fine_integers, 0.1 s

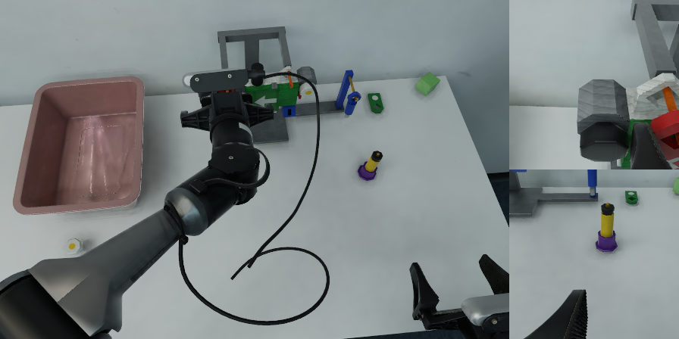R 168 -305 153, 94 -2 -34, -1 -100 4, 100. L 497 2 200, 90 -2 -43, -2 -100 0, 27. Camera 95 1 703, 45 -5 -89, -12 -99 0
16846,-30520,15317,25426,210,17836,9980,49692,173,20009,26442,-279,16773,2730

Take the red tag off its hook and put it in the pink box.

16846,-30521,15319,25424,211,17836,9980,48468,67,20280,26384,-273,16871,1844
